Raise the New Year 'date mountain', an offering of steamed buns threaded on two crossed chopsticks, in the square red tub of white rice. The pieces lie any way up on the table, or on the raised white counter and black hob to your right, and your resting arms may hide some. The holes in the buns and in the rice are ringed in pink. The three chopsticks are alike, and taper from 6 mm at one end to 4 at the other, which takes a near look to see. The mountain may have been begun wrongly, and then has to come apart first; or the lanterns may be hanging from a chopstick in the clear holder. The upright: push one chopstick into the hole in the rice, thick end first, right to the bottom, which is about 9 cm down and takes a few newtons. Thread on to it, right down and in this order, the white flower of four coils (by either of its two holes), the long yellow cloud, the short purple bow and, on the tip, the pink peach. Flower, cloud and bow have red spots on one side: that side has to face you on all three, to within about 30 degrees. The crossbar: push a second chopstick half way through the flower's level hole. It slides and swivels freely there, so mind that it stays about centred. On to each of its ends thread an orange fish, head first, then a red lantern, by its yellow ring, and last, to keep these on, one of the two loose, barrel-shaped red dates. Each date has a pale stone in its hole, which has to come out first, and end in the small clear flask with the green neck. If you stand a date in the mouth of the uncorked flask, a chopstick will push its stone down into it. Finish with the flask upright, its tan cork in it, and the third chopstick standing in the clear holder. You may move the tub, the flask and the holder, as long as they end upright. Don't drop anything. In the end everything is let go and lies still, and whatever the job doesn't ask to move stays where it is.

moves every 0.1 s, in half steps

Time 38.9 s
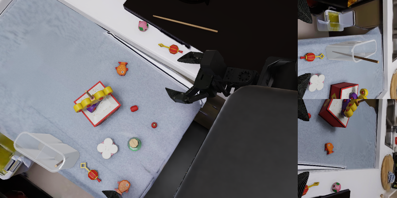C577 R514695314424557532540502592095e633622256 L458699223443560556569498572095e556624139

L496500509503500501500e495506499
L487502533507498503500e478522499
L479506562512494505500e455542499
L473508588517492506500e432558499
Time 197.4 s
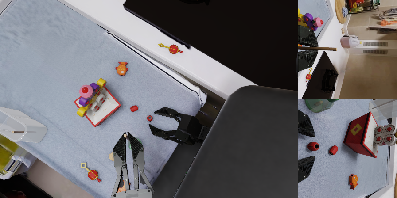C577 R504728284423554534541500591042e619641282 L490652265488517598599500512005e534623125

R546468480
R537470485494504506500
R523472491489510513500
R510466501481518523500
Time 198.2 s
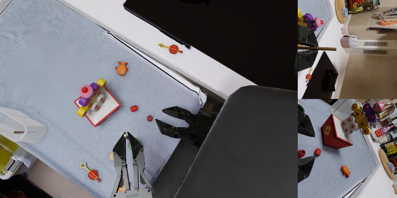C577 R509710284415536538552547571042e625636277 L490652265488517598599500512005e534623125

R496458509447522536500
R493458511442518532500
R492462510440516529500
R489466513437512523500
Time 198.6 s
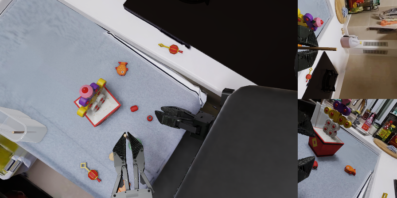C577 R507703287413533536545582535042e627634280 L490652265488517598599500512005e534623125

R488476512434510518500
R484482516434508511500
R482488517434508507500
R480492521436508501500
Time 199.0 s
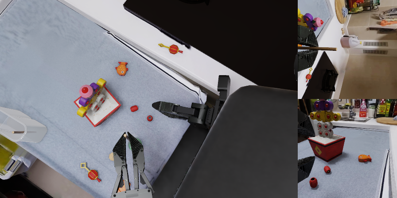C577 R505703289413543523541590486042e630629291 L490652265488517598599500512005e534623125

R480502521436510494500
R478510522437512488500
R474514523438512486500
R471520526442516481500
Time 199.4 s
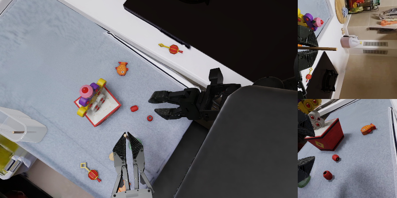C577 R502708291421561505547566442042e628629298 L490652265488517598599500512005e534623125

R470524527445518477500
R468528524446522476500
R465532528449526472500
R468534524455526471500
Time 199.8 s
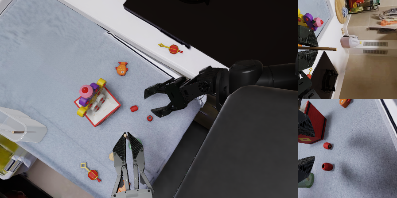C577 R499717294436576489546526415042e620637296 L490652265488517598599500512005e534623125

R464528521462524476500
R468520517473520481500
R474514515480514486500e447538473
R482508509487508494500e465526472
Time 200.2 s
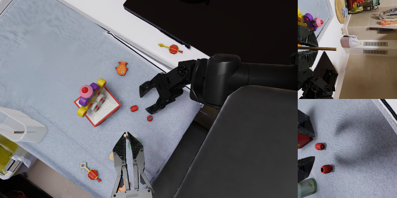C577 R495722296445582481537503407042e609646292 L490652265488517598599500512005e534623125

R488506507492508495500
R496502505
R493496504
hold
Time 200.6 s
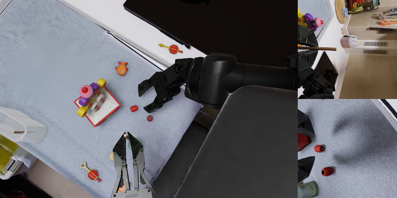C577 R494723297447582480535500406042e606648290 L490652265488517598599500512005e534623125

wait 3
R494506494
R491514489
R485524486
R477532486
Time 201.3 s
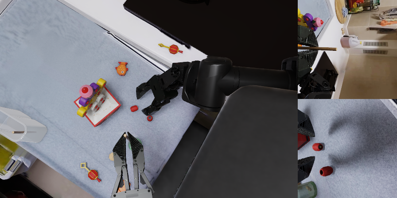C577 R492727295447582480535500406042e604649289 L490652265488517598599500512005e534623125

R477530488e477514481
R479526492e480512482
R485518495
R490512499
